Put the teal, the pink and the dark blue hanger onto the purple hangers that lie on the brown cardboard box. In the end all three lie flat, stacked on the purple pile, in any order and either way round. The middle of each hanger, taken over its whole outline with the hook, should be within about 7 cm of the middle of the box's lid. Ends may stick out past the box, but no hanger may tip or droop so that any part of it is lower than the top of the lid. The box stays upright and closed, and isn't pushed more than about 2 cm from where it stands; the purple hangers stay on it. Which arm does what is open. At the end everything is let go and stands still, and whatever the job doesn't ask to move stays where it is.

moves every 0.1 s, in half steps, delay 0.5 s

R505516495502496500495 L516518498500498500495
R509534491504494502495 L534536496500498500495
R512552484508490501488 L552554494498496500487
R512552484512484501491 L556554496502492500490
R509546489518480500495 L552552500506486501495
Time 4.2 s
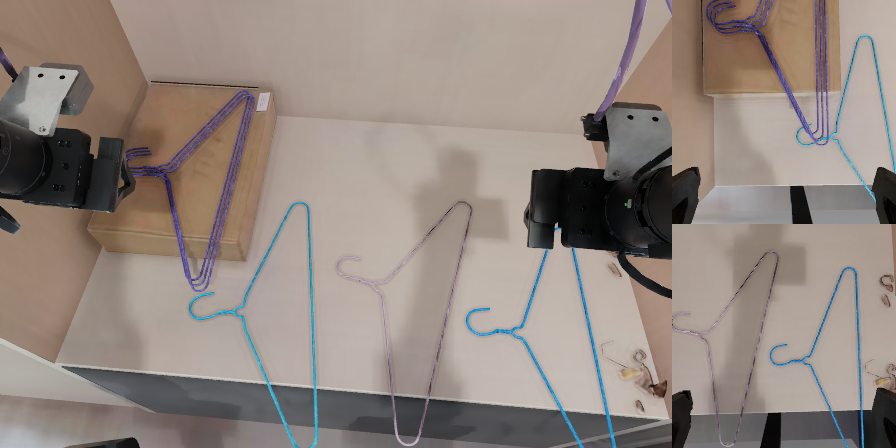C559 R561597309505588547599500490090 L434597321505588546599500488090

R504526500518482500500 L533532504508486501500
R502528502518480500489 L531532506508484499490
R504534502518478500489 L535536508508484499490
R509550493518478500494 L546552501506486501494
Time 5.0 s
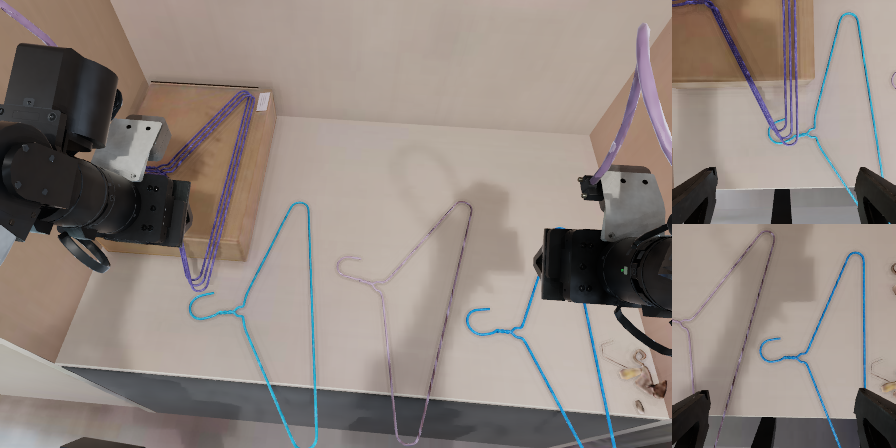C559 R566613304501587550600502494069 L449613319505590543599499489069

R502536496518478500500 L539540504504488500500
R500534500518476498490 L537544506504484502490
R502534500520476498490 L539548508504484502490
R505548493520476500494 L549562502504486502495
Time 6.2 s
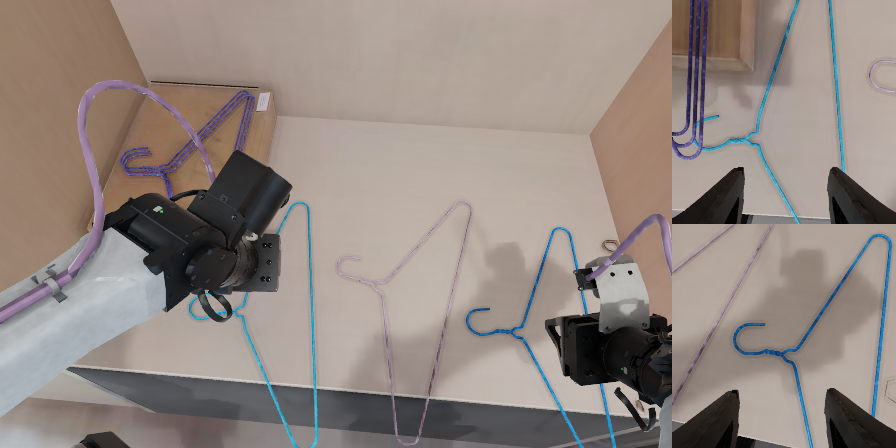C559 R574639296490579560599503512040 L473638316502591542600499496040

R496532496514482502500 L528544501502490502500
R494522501514484502500 L518534502502490502500
R490516501514486502495 L514526502502492504495
R488512501513488505495 L510524501502492504495
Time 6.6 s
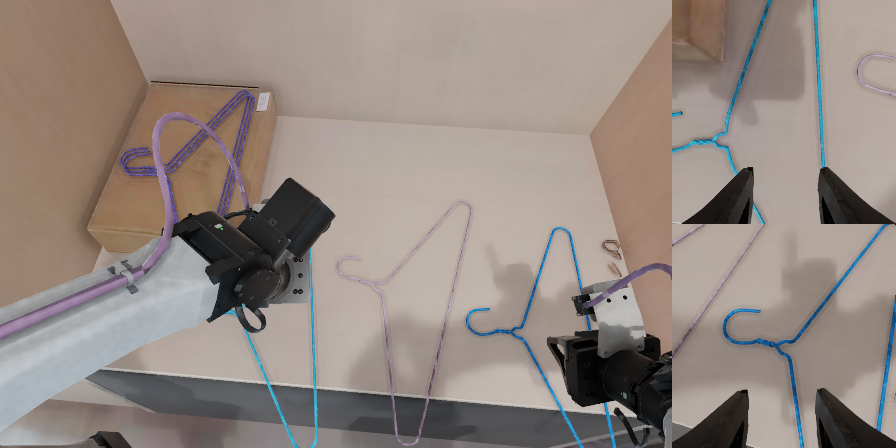C559 R576648294486577563598503519031 L481646316501591542600499499031

R486510500511490507500 L508520501503494506500
R486508500509490507500 L506516501502494504500
R484508500509492507500 L504516502503496506500
R484508498509492509500 L504514502503496506500
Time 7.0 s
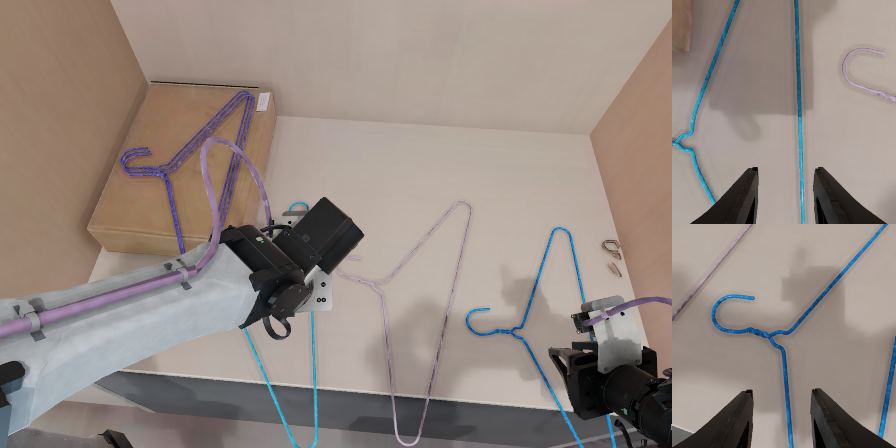C559 R578654293483575564597501524027 L487653315501591541600498502027

R484508498509494509500 L504516502503496506500
R482506498507494509500 L500512500503496506500
R480500502507494509500 L496506502503496506500
R480498502505496509500 L494502503503496506500
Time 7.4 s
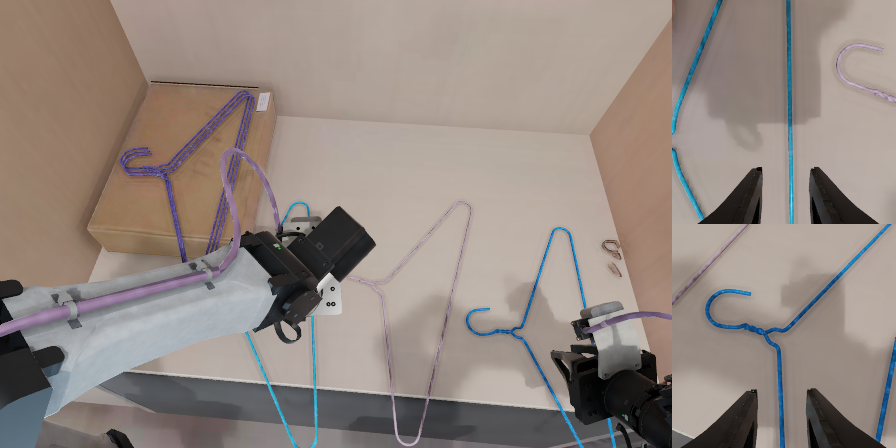C559 R579656293482573566596499527024 L490656315500591541600498503024

R480496502505496509500 L492502501501498506500
R480496502505496511500 L492502501501498506500
R480496500505496511500 L492502501501498506500
R480498500503498510500 L492502501501498506500
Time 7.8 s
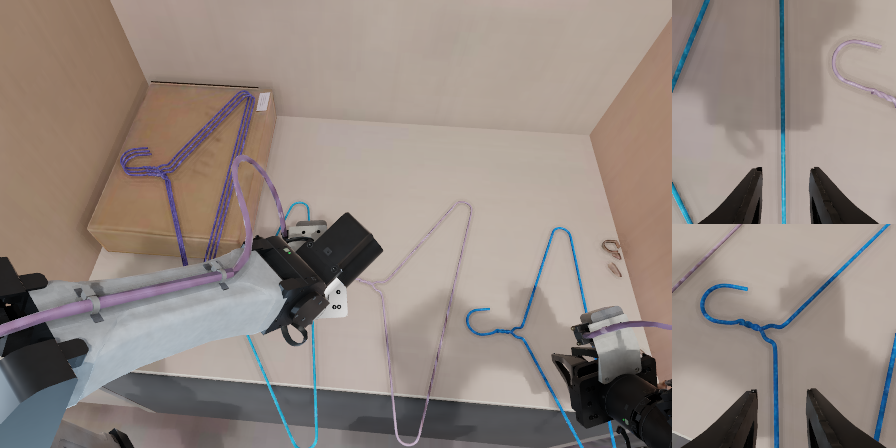C559 R580657292482573566596498528024 L491658315500591542600498504024

R484498500503498508500 L494502501
R490498499 L496500498
R494498499
hold
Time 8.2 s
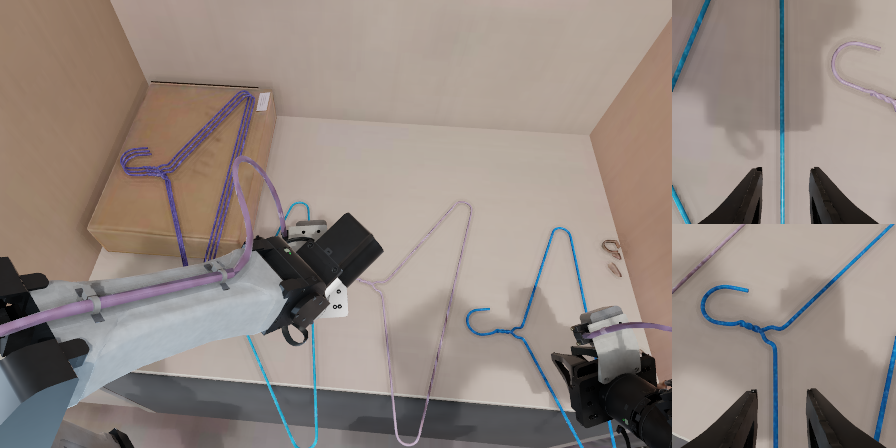C559 R580657292481572567596498529024 L491658315500591542600498505024

hold
L502496502
L502498502
hold
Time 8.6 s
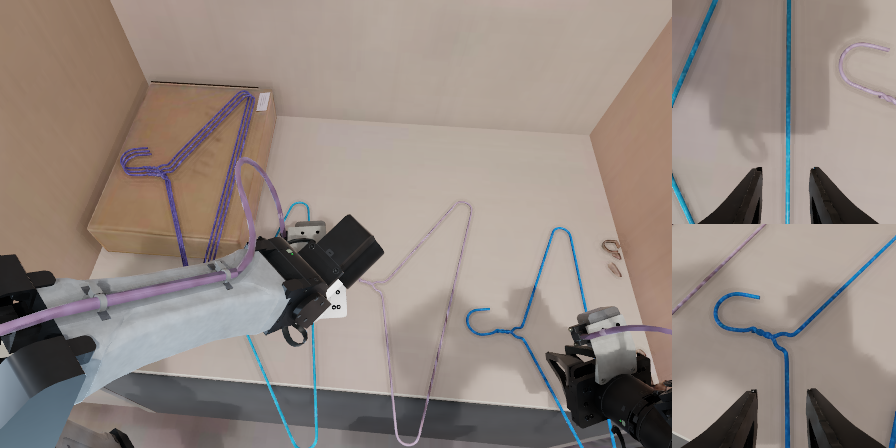C559 R578657293478570568595501530024 L490658315498591542600500506024

hold
hold
R502520500 L500518500
R502538498 L500536500
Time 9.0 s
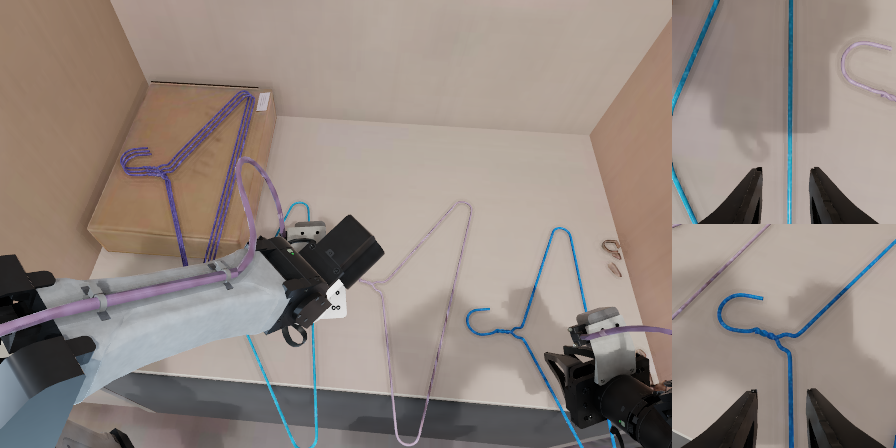C559 R577657292477570568595502530024 L490658315497591542600501506024

R504560498 L500560500
R508564501 L496572496
R515552504503500492500 L496564496
R519540508503500490500 L500550500
R519532508505500489500 L504538504504500496500
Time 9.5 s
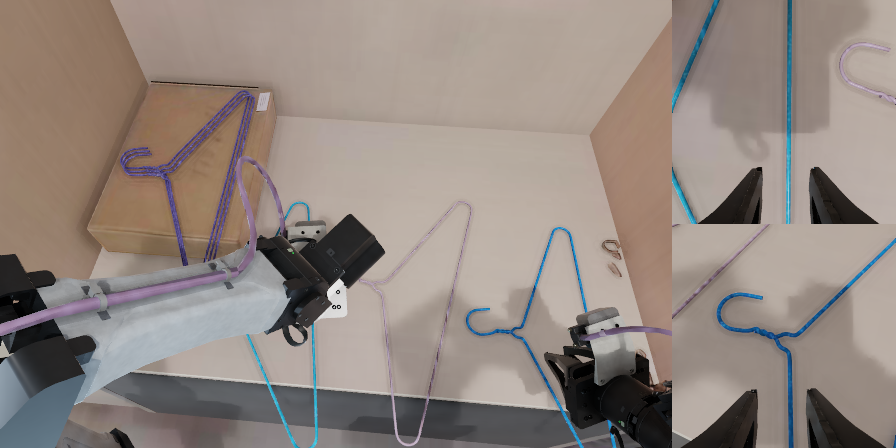C559 R577658292477570568595502530024 L491658315497591542600500506024

R517524506503500492500 L502530502
R511522505503500494500 L500530500
R511520505501500494500 L498528498
R508522503 L496528496
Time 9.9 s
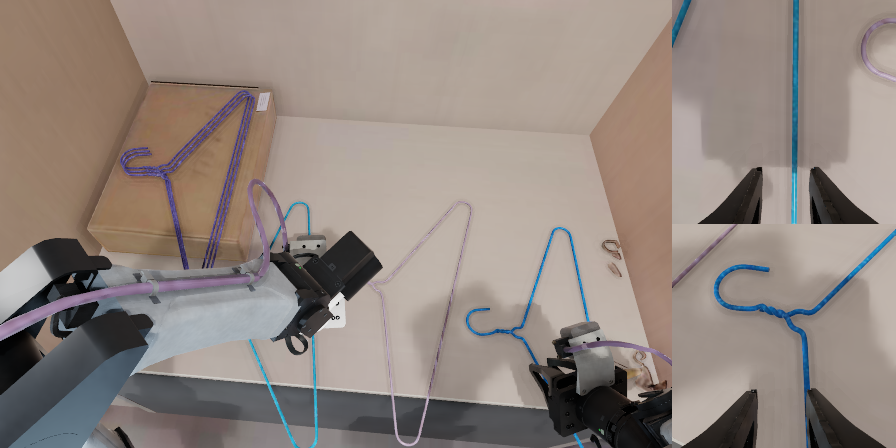C559 R575668291474570567595506530024 L490668315496591541600502506024

R506522501 L493530495
R504520502 L493528495
R504520502 L493530495
R506518501 L493526493
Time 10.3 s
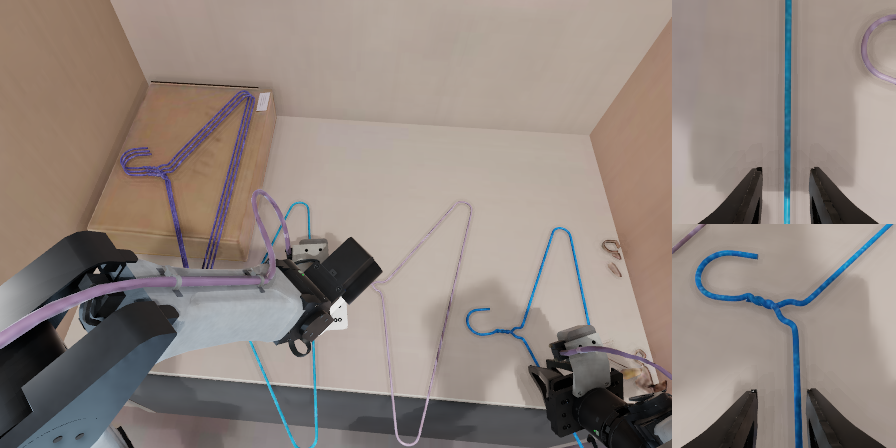C559 R577672292476570567595504530024 L491671316497591542600501506024

R506512501 L491520493
R504510502 L491514493
R504510500 L493510495
R502510498 L491510493
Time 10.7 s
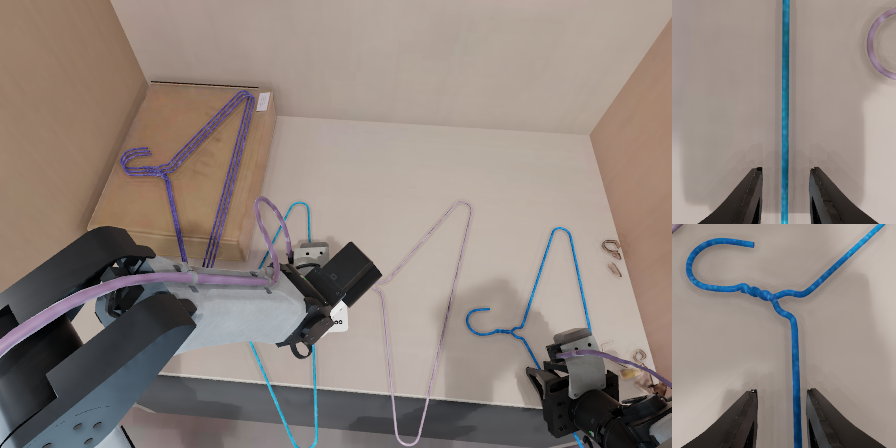C559 R577675292476570568595503530024 L491674316497591542600500506024

R502510498 L491510493
R502510496 L491510493
R502508496 L493508495
R500508496 L493508495
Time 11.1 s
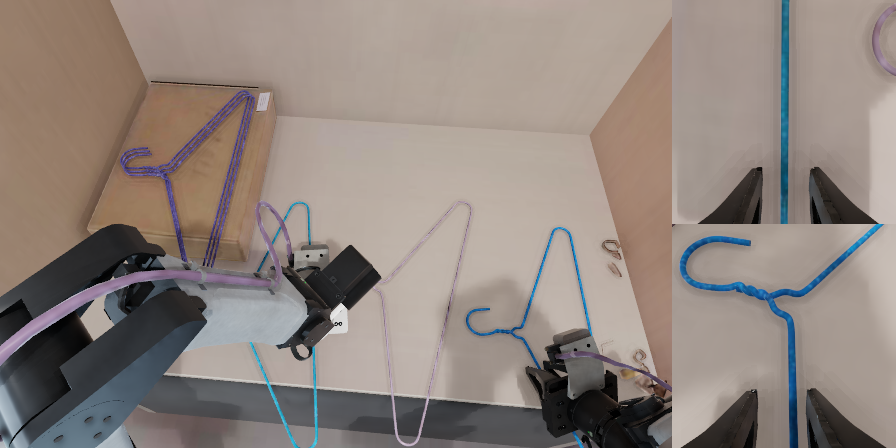C559 R577675292477569569595502530024 L491676316498590543600500506024

R499508494 L493508493
R501508494 L495508493
R501508494 L495508493
R501508494 L495506493
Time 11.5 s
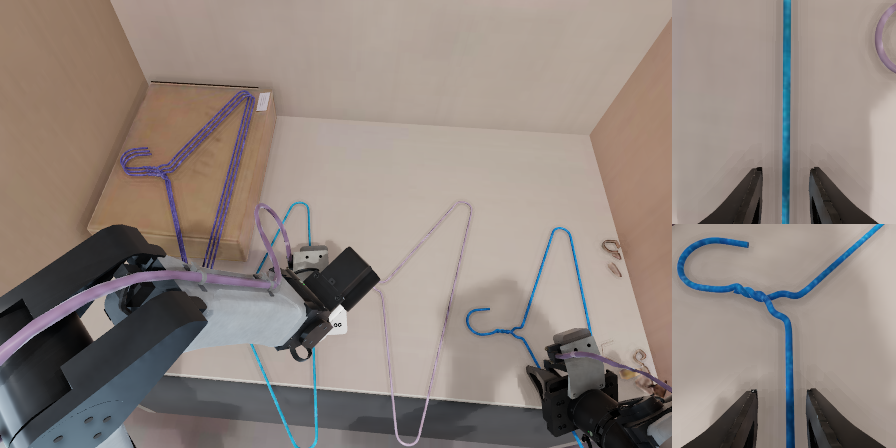C559 R578675293477568569595502530024 L491676316498590543600500506024

R499508494 L495508493
R502506496 L495508493
R500506496 L495508493
R500506496 L495508493
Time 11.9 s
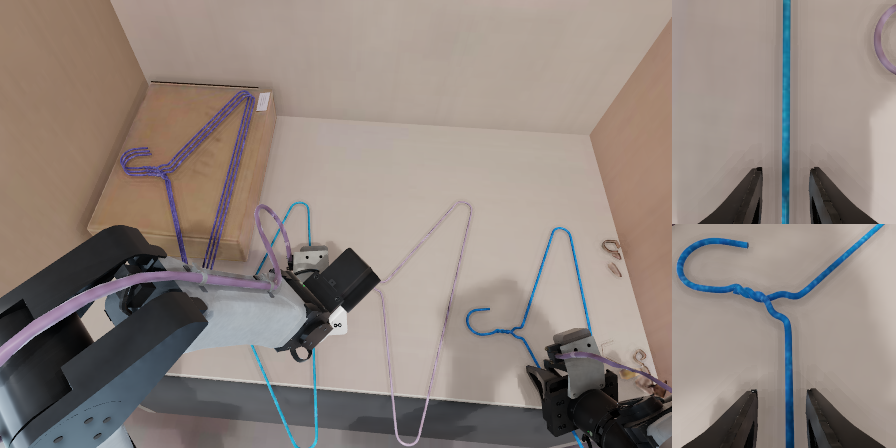C559 R578675293477568569595501530023 L491676316498590544600500505024

R502510496 L495508493
R501512494 L495508493
R501512494 L495508493
R499512492 L497508492
R499512492494502499500 L497508492
R499512492494502499500 L497508492
R499512492492502499500 L495506493
R499512492492502499500 L495508493
R499512492492502499500 L495508493
R499512492492502499500 L497508492
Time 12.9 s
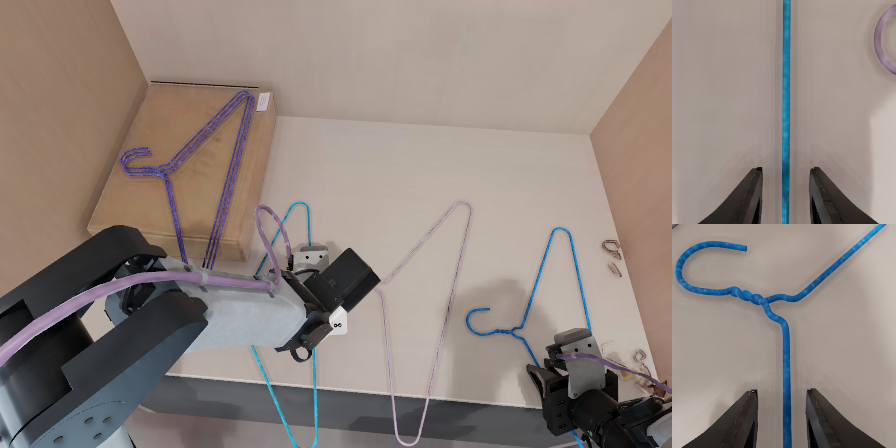C559 R578675293477567570595501530023 L491676316498590544600500505024

R499512492492500499500 L495508493
R499512492492500499500 L495508493
R499512490492500499500 L495508493
R499512492492502499500 L497508490
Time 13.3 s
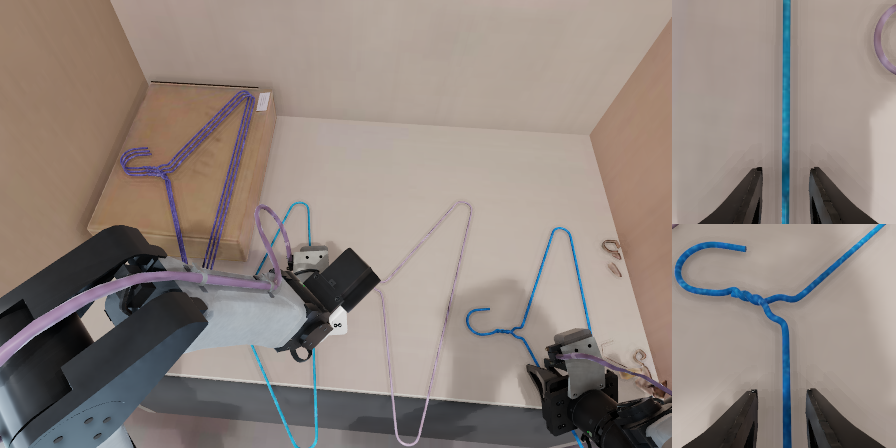C559 R578675293477567571595501530023 L491676316498590544600500505024

R499512492492500499500 L495508493
R499508490492500499500 L495508493
R499506490492500499500 L495508493
R499506492492500499477 L497508492496502500476
R499506492492500499477 L495508493496502500476
R501506492492500499491 L497508490496502500492
R501506492492502499500 L497506490
R501506492492500499500 L497508490
R501506492492500499500 L497508490
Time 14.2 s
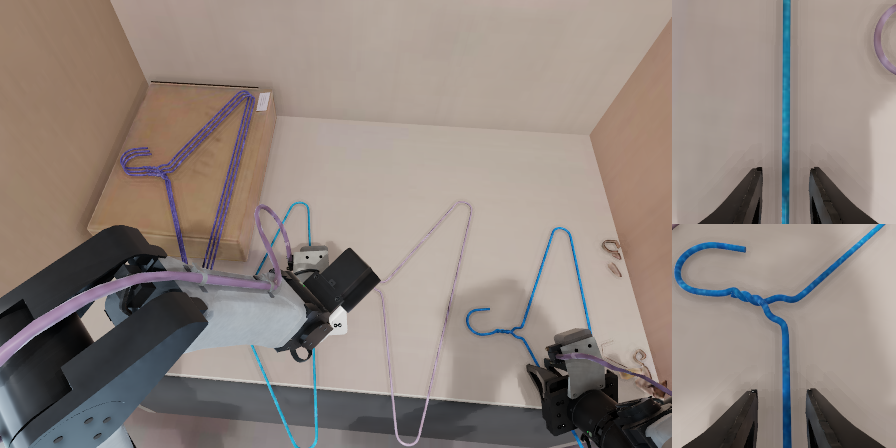C559 R578675293477567571596501530016 L491676316498590544600500506016

R501488492492502499497 L497484490
R501472492492502499497 L499460492
R501448494494502499497 L523446503
R498430498 L552434518
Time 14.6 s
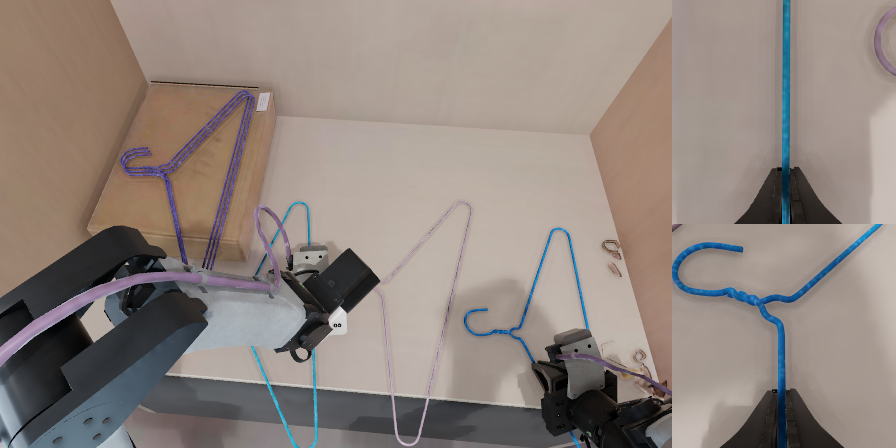C559 R578675293477567571595501530003 L491676316498590544600500506003

R495426505503500508497 L568436530
R489416513509498509497 L578442531
R488408518513498509497 L569456524
R486400522517498508497 L571458524
R487416524519498508497 L552464518
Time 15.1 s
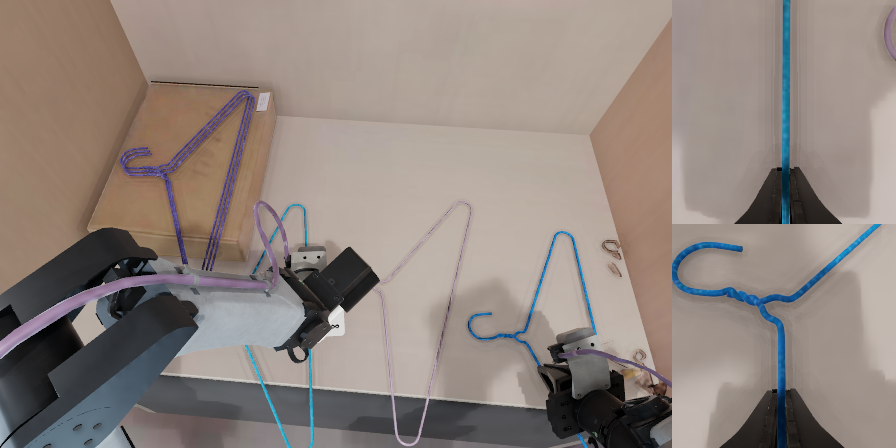C559 R579672291481572566596499529004 L490674315496591542600502505003

R468412534519498510497 L537424504
R447402542519498510497 L521390491
R438404552519498508497 L521370488500496502497
R438416554521500508497 L519360490
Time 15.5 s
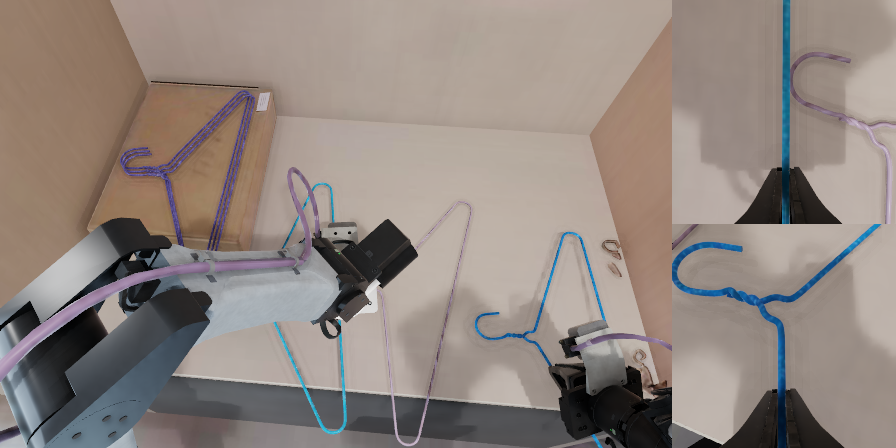C559 R579664289481576562596500529004 L503666321498590543600500505003

R440438551517502510497 L507364487
R453454542518504512497 L495392489
R447460542518504512497 L469410508502500502497
R439460547518504512497 L449420528504504502497
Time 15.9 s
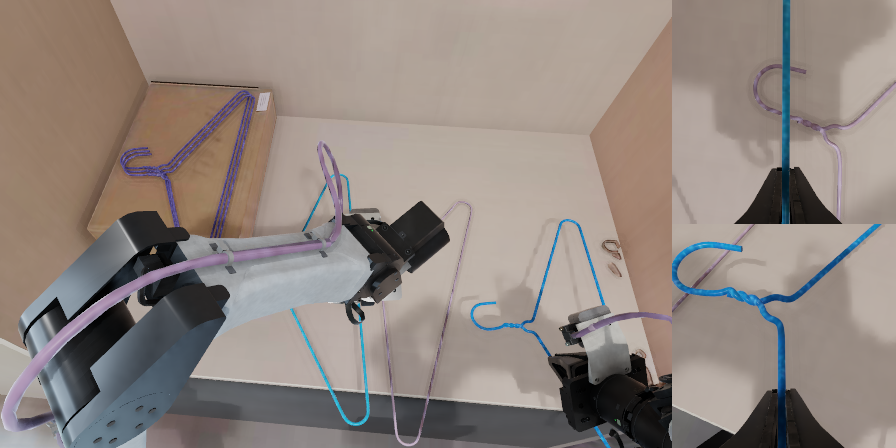C559 R574654291480576562595500530004 L510659322497591541600501505004

R434454554519500508497 L444420541504506500497
R438450556521502508497 L438428556505508495497
R444452555521504508497 L440442557505514493497
R442454555521504510497 L442456557505518493497
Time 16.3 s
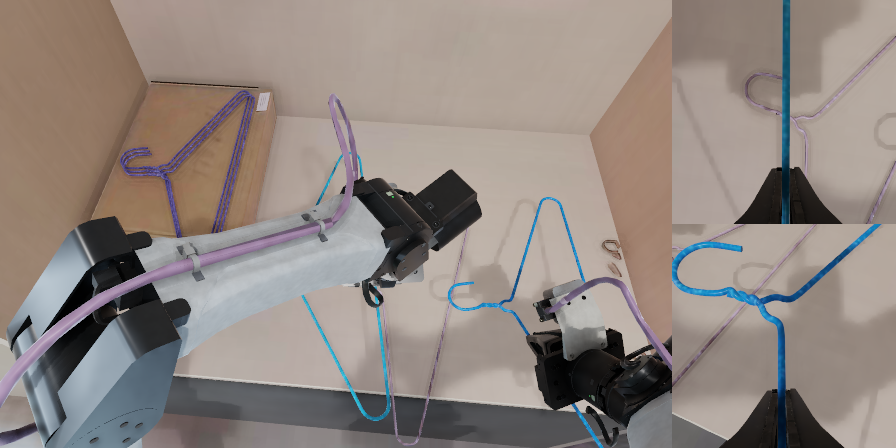C559 R565649295480576562595500531004 L514645321498591541600500505004

R455456549521504510497 L458466541505518493497
R454454552521504510497 L463470545507518493497
R448452554521502510497 L462468551509520493497
R434448558523500509497 L453466560509520491497
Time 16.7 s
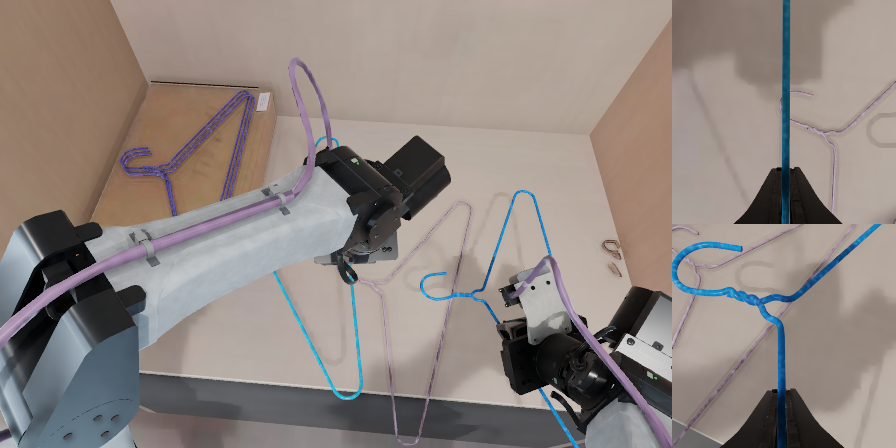C559 R555647299479577560595501532003 L504640327495591540600503506004

R450448552523500509497 L462462553511516491497
R450444556525502509497 L462462553511518491497
R446442559525502511497 L464462555511520491497
R429436565525498511497 L455464562511522491497
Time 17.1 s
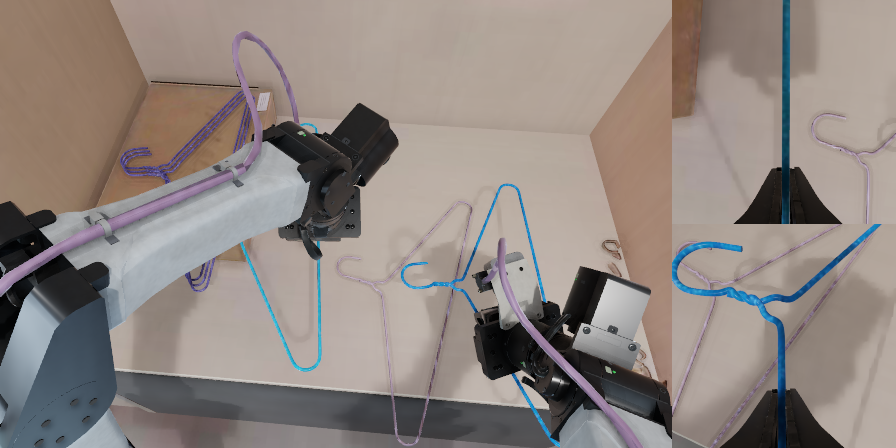C559 R548646303480577560595501531003 L494640334496592539600504501004

R443436561526498513497 L462464555511516493497
R443430565528500513497 L464466557511518493497
R439430567528500515497 L467468562511520493497
R423430569526498515497 L460470573511520493497
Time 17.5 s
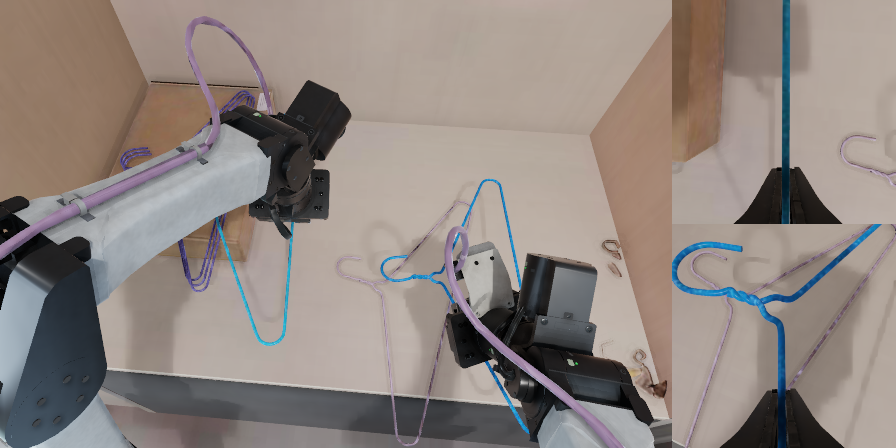C559 R541646305481578559595500530003 L484641342498592538600503497004

R435432564526498515497 L468470568513516492497
R435430564526498517497 L466470568513518492497
R431430564524498517497 L466470570513520492497
R417430566524496517497 L459470579513520492497
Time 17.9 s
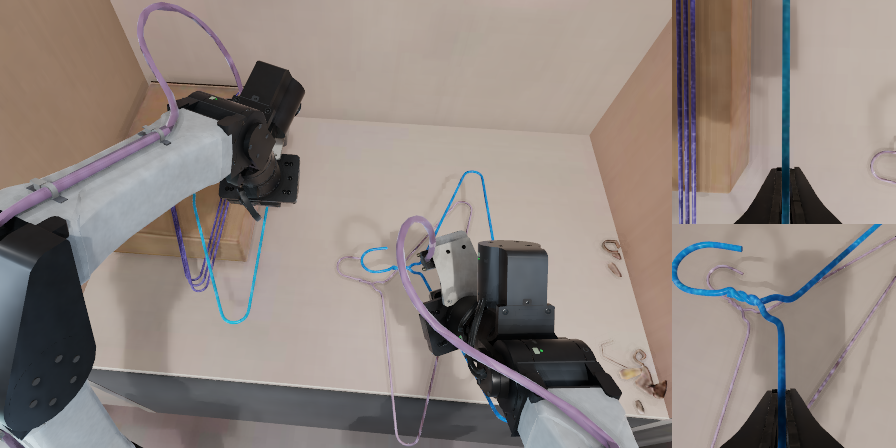C559 R534645309483579559595498531003 L475641348501593538600502492004

R426432559524496519497 L466470570513516494497
R428432557525498521497 L475484559511516495497
R432434556523498522497 L486492550511516495497
R426434557520496520497 L489496548513516494497
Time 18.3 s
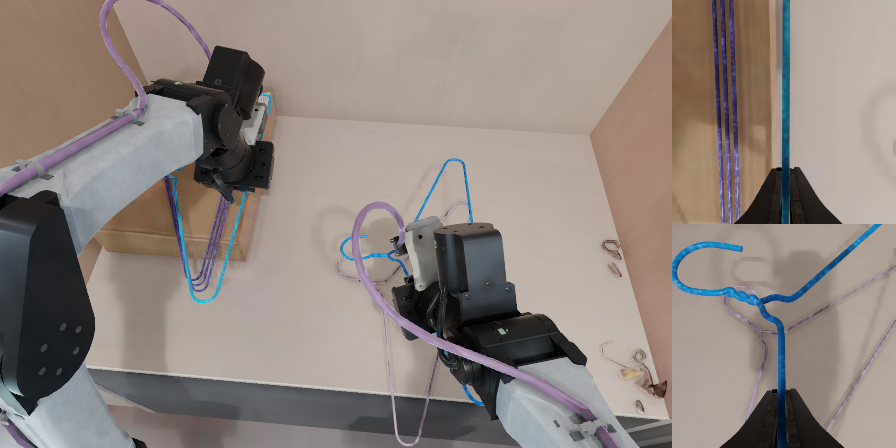C559 R526643313483578560595496531004 L466641356503593538599501488004

R430434554521496522497 L491494547513514494497
R443438545521496522497 L493482543515510494497
R450444538521496522497 L500484536515508494497
R452446536518494520497 L508484531513506494497
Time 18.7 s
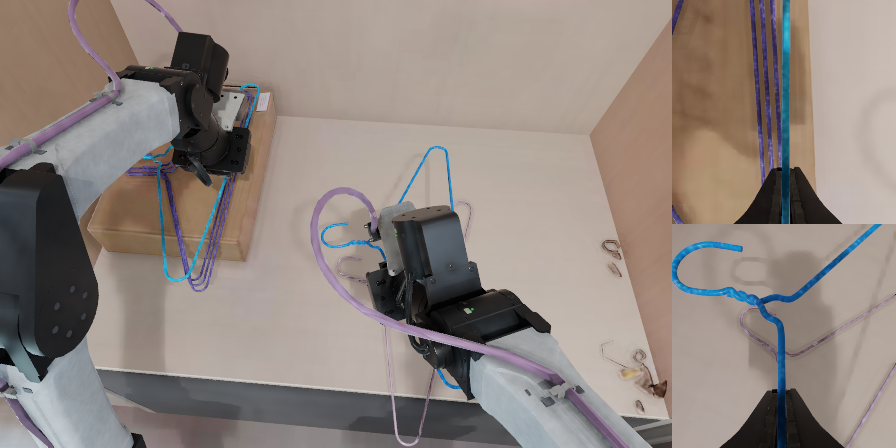C559 R519641318484578561595495531004 L458643363505593537599501484004

R450446536518492520497 L509488529513506494497
R448444536519492522497 L507496523511504495497
R450444534519492522497 L506502519509504495497
R450446534519492522497 L504504518507504495497
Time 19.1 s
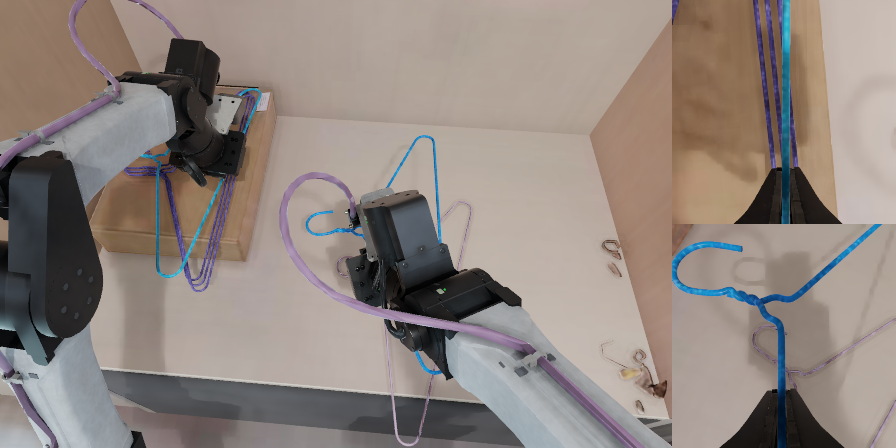C559 R514639321485577562595494530004 L455647366507593537598500480004

R450446534519492522497 L504502520507504495497
R454446534519492522497 L504494520509504495497
R455446531519492522497 L504488520509504495497
R459446531519492522497 L504484520509504495497
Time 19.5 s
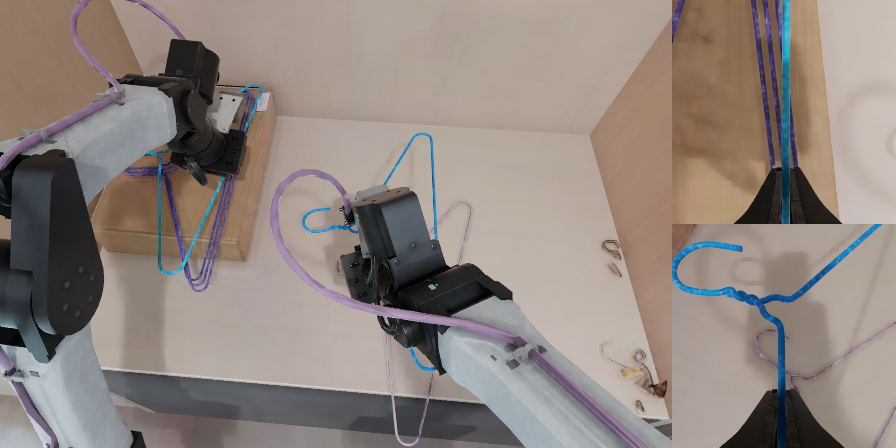C559 R512639322485577562595494530004 L455648367508592539598500479004

R459446529519492522497 L504482520509504495497
R459446529517492522497 L504482518509504495497
R459446529517492522497 L504482518507504495497
R461452527516492520497 L504484516508502497497
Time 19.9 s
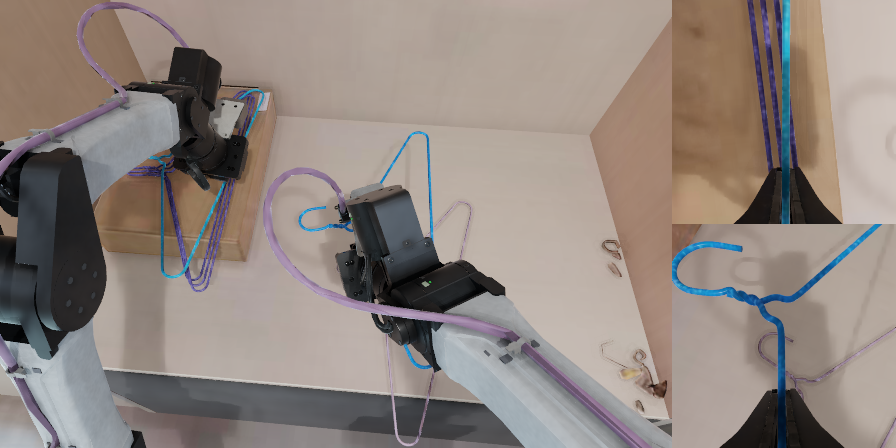C559 R511639323485577562595494530004 L456651367508592538598500479004

R468466518512492517497 L503486512506502497497
R477482509507494511497 L503486512
R486490504503496506497 L503488508
R494494503 L501488506
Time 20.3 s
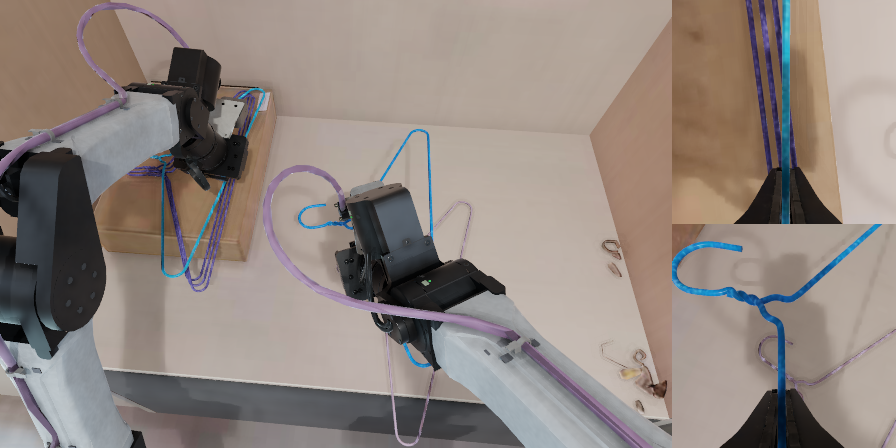C559 R511637324485575564595494530004 L456651368509591539598500478004

L501490506
L500490504
R504502500 L500494502
R504502500
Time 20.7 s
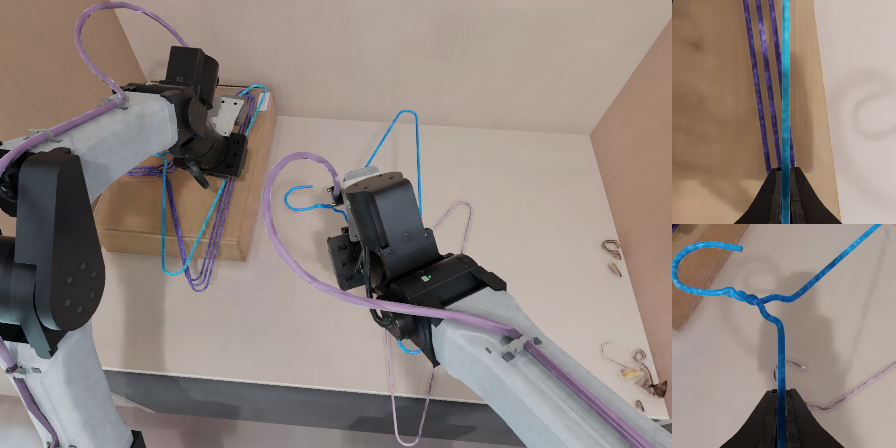C559 R506633326478570567595499532004 L456650369511591541597499477004

R504502500
R504502500
R504502500
R502502498
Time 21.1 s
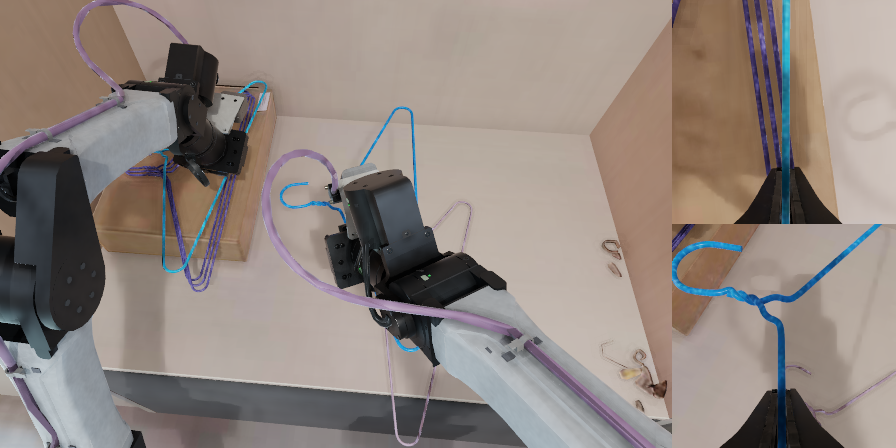C559 R506632327476570568594501533004 L456649370511590542597499477004

R502504498
R502504498
L498506500
L498514500
L498522500
L496530500
L496532496498500500520
L497532492496500500520
L497530490494500501515
L497528488492500501500
L497530488492500501500
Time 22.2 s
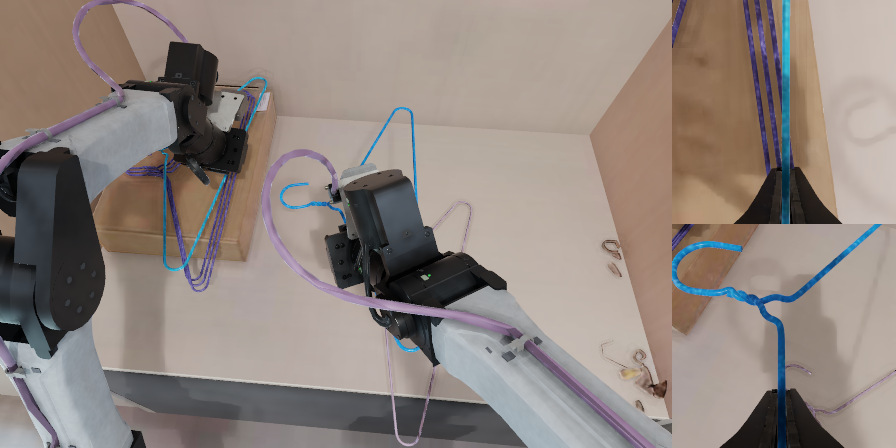C559 R506632327476570567594501533004 L456649371511589543597499477004

L497530488492500501500
L499512488492500501500
L499492490494500501500
L499454490
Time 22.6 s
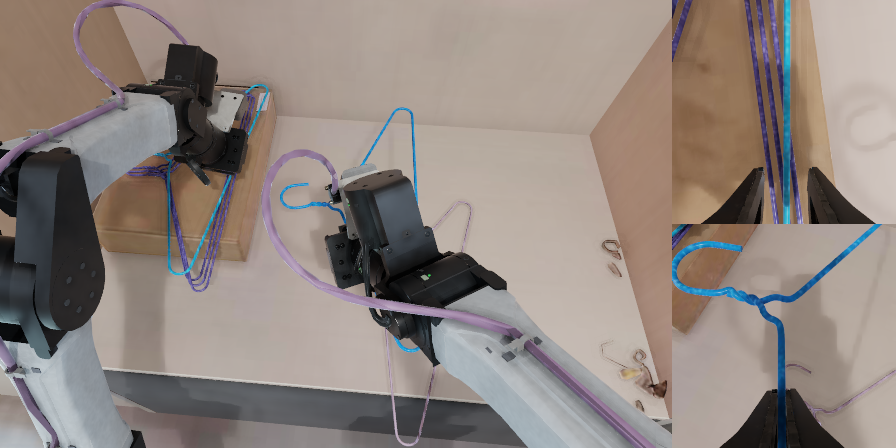C559 R506632327476570567594501533004 L456649371511589545597499477022

L499424492
L500414496
L489408477504500500508
L480408452506498499508
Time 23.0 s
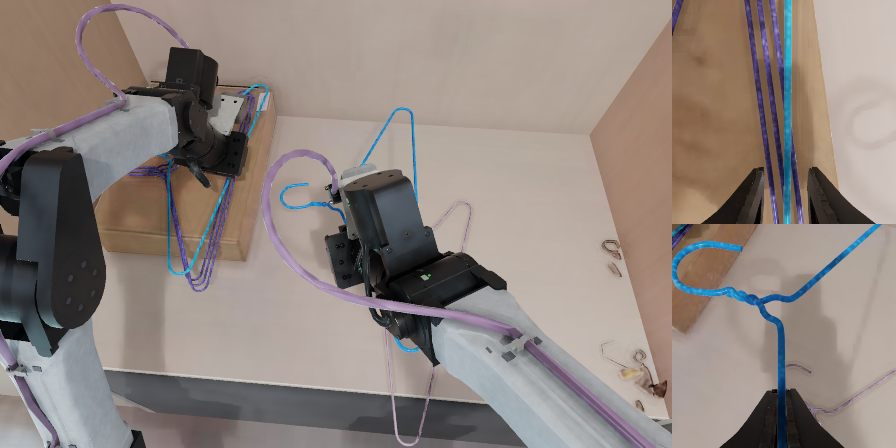C559 R506632327476570567594501533004 L456651371511589543597499477022

L475404440508498499500
L470414429510498499510
L469432421510500499510
L466450415508500499505
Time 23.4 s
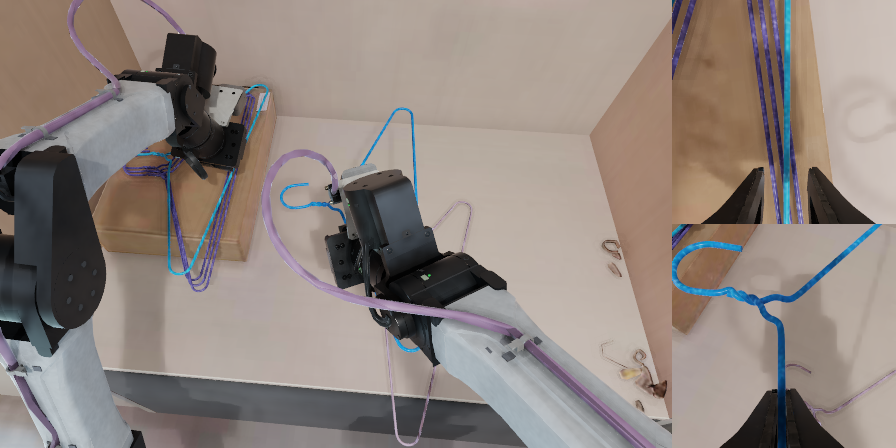C559 R506632327476570567594501533004 L456646370511590541597499477024

R487502508 L466452417510500497510
R471502513 L469446421512500497510
R458500521 L471444425514500496505
R439490531 L471444425514502496510
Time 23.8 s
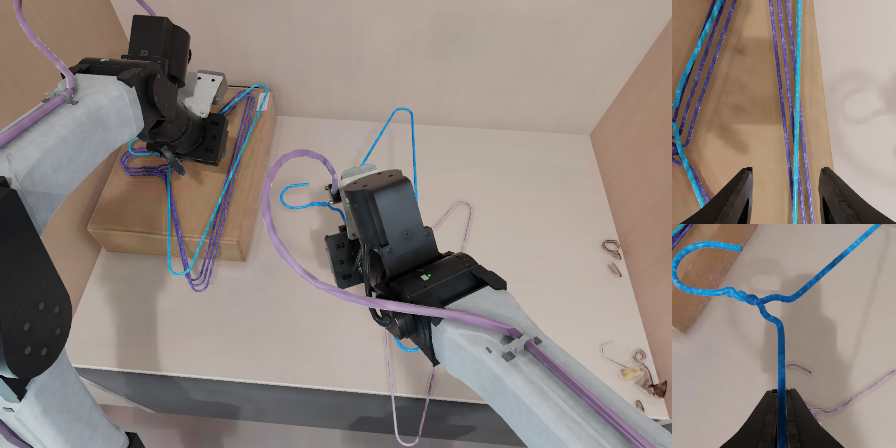C559 R506632327476570567594501533004 L451634363510588546598500479036

R428484543508504503497 L473450421512502497510
R421484547509506505497 L472454419510502497506
R419486550509506505497 L474458416510502497510
R419486552509508505497 L474458416508504497509
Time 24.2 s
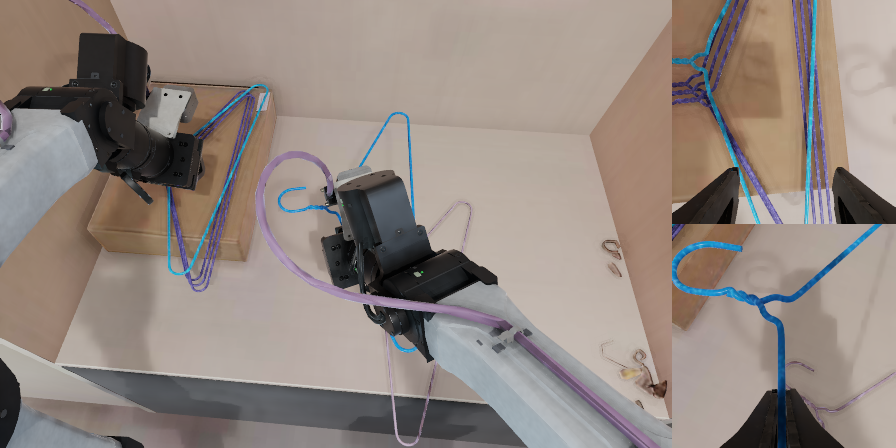C559 R504634327476572565594500534004 L445629350509587549598500481048

R419484552509508505497 L474460416508504497505
R444484539509508505497 L487472439506506497500
R444486537506506503497 L491476437504506498510
R440488539506506503497 L490476433504506496510
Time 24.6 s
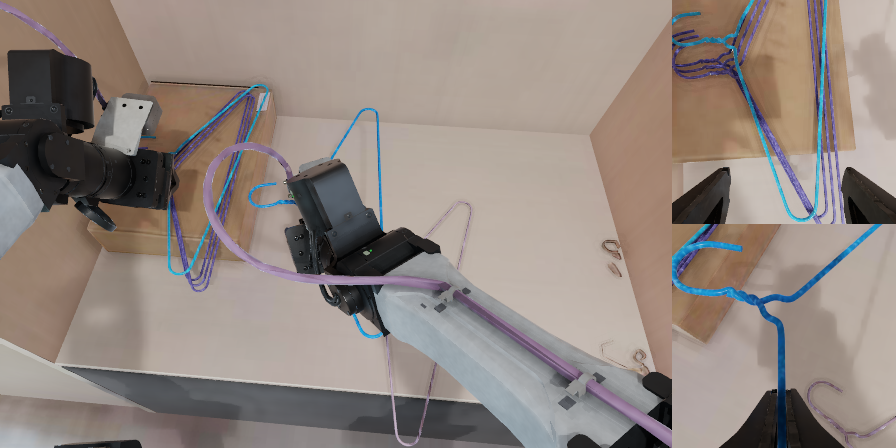C559 R492636331476573564593499536004 L438621339509583555599500484060

R423490545506506503497 L481470420505504495505
R443496529504506502497 L491474437506506497500
R445500527502506500497 L497474438506508497509
R443500531502506500497 L497478436504508496509
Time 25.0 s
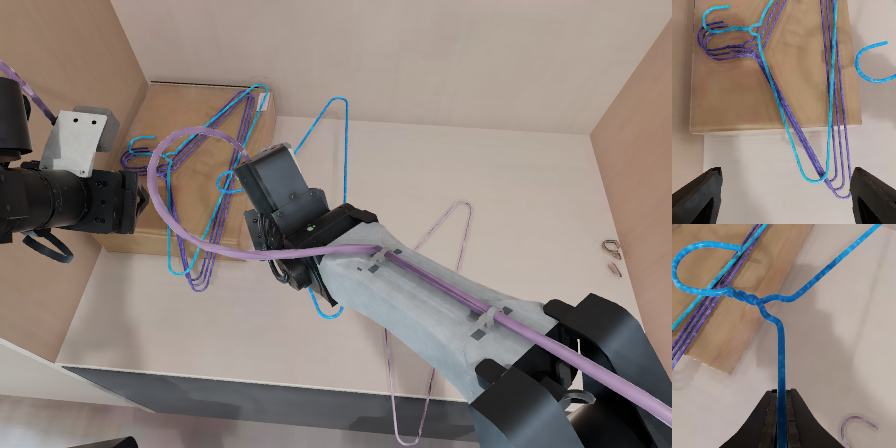C559 R480636338475571565594500535004 L432615329508580560599501485069

R428500541502506500497 L489474425505506493506
R447502526 L497476440505508495500
R448504522 L511478452505512495505
R445506527500506496497 L516478464505514495505
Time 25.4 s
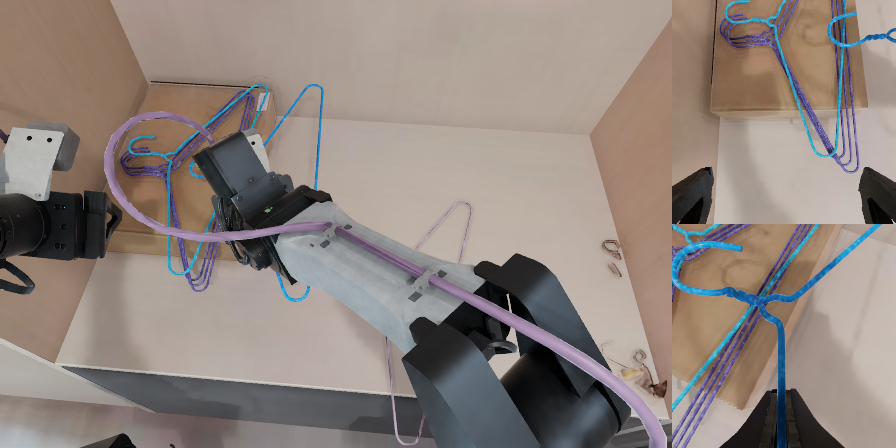C559 R469635343474570567594500535004 L427611320507577563599501488078

R428504537 L510472463508510497500
R446508522 L509470471508508499500
R450514518 L516470482508510499500
R450514522498506496497 L521476491508510499500
